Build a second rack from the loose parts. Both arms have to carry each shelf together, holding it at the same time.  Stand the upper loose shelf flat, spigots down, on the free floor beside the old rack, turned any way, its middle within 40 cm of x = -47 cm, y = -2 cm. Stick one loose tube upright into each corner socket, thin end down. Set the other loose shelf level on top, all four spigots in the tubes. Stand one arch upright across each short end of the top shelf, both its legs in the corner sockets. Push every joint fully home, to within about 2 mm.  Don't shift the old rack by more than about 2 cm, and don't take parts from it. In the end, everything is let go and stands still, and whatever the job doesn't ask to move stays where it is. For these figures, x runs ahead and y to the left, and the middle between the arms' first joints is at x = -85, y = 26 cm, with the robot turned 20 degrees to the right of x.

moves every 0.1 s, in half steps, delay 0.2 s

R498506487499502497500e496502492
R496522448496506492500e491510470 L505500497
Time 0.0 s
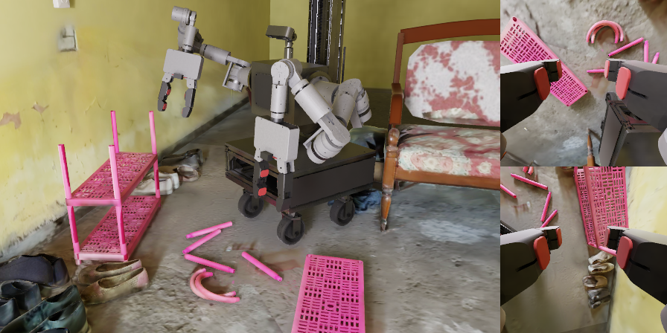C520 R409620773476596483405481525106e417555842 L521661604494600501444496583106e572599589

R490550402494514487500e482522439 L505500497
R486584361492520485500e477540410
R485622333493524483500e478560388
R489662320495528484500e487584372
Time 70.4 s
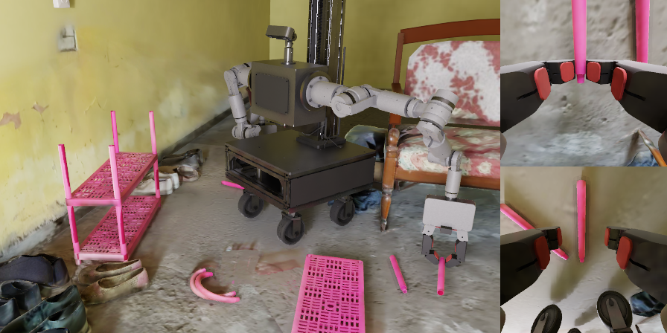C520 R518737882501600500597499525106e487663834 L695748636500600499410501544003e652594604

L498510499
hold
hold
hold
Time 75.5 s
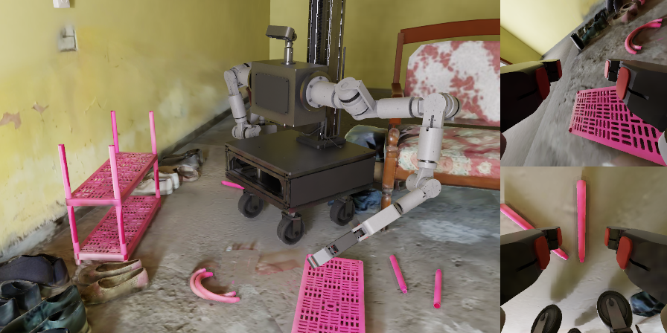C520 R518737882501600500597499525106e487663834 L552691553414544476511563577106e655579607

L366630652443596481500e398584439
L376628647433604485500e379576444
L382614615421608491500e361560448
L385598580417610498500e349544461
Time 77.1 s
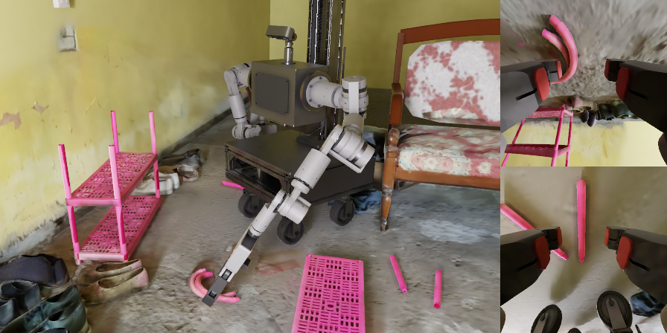C520 R518737882501600500597499525106e487663834 L471740584451586513470497405106e574600591

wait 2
L502506501500496500460
L504510499500494500460
L503510497500494500512
L504510499500494500495
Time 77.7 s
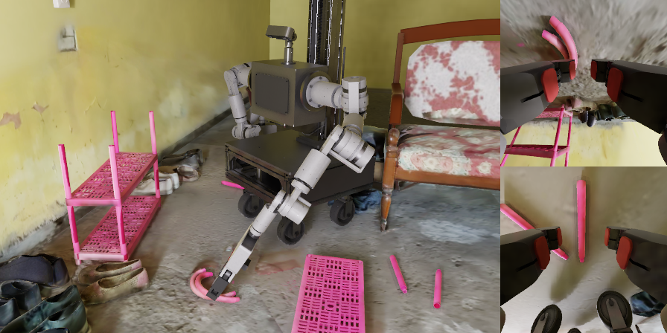C520 R518737882501600500597499525106e487663834 L472741584451587512472497404058e575600591

L503506499500496500507
L502506501500498500506
L500506500
L500508500500500500513
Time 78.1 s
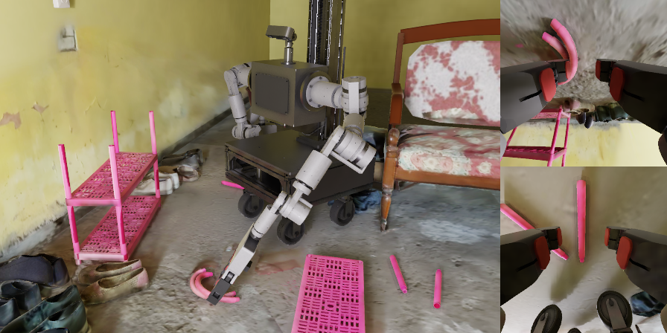C520 R518737882501600500597499525106e487663834 L473743584451587511474497403057e575601591

L500506500
L500504500500500500506
L500504500500500500512
L500504500
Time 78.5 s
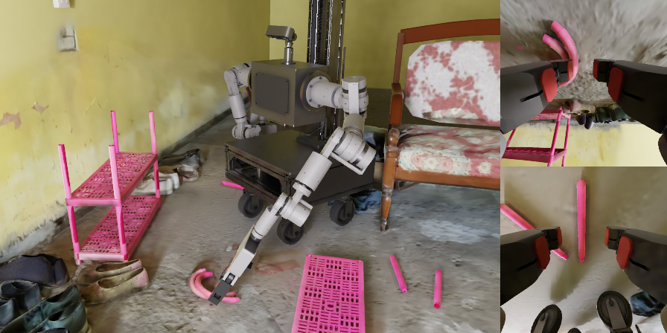C520 R518737882501600500597499525106e487663834 L473745584451587511475498403063e575602591

L499504502500500500511
L499506502
L500506500
L500504500500500500515
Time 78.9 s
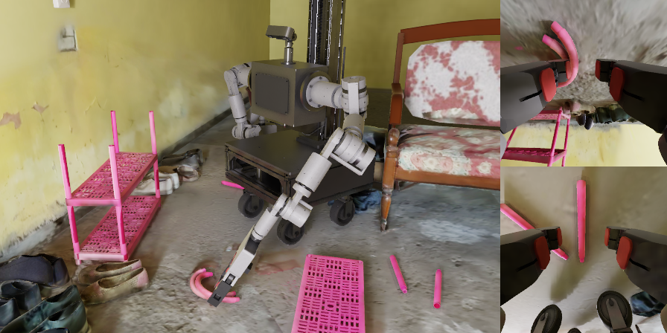C520 R518737882501600500597499525106e487663834 L473746584451587511475498403058e575603591

L500504500
L498504499
L500506500500500500510
L500506500
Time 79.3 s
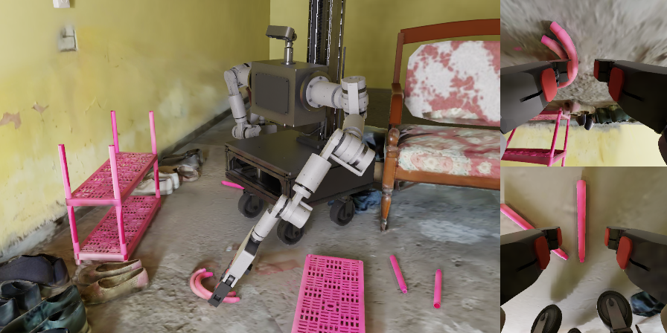C520 R518737882501600500597499525106e487663834 L473747584451587510475498403065e575604592

L499502502500500500511
hold
hold
L501500498500500500515
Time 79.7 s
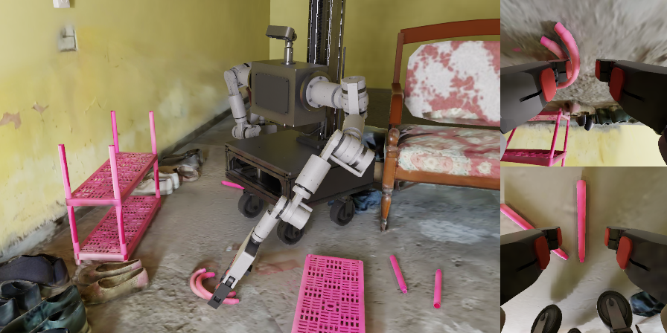C520 R518737882501600500597499525106e487663834 L473747584451587510475497403058e575605592

hold
hold
L499500502500500500511
hold
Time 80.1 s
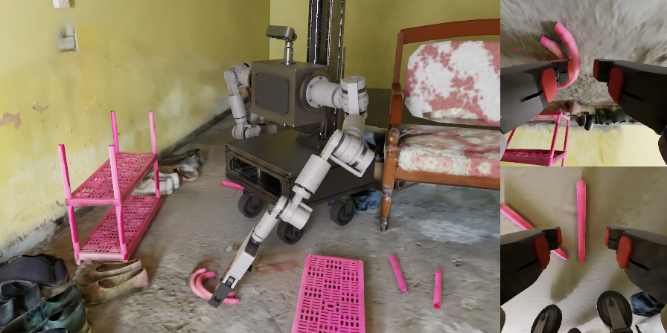C520 R518737882501600500597499525106e487663834 L473747584451587510475498403064e575605592

L500500500500500500511
hold
hold
L500500500500500500514
